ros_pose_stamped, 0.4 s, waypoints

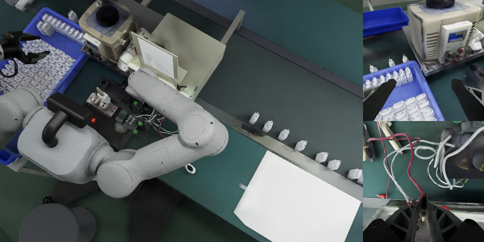R 312 -123 189, 15 -13 -98, 4 99 -13, 11. L 257 399 283, 74 -31 -60, -39 -92 -1, 82. Camera 16 -393 1364, 23 13 -96, 51 -86 0
right_pose: {position: {x: 0.3117, y: -0.1231, z: 0.1892}, orientation: {x: 0.016, y: 0.995, z: -0.067, w: 0.076}}
right_gripper: {position: 0.0107}
left_pose: {position: {x: 0.2569, y: 0.3995, z: 0.2835}, orientation: {x: 0.877, y: -0.178, z: 0.438, w: 0.085}}
left_gripper: {position: 0.0822}

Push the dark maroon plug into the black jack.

right_pose: {position: {x: 0.3123, y: -0.1285, z: 0.1909}, orientation: {x: 0.013, y: 0.991, z: -0.109, w: 0.078}}
right_gripper: {position: 0.0000}
